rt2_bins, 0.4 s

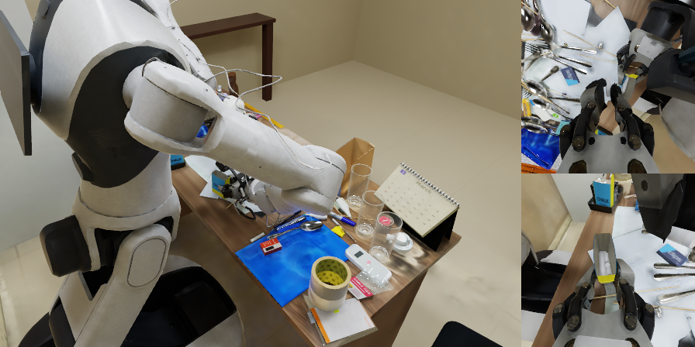R 241 37 57, -16 91 -38, 99 17 0, 28. L 288 55 140, 18 -35 -92, -87 -50 2, 7. Camera -190 -734 784, 48 63 -61, 80 -60 0

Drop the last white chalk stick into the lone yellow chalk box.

0 128 128 128 128 128 128 204 107 126 126 118 119 100 255
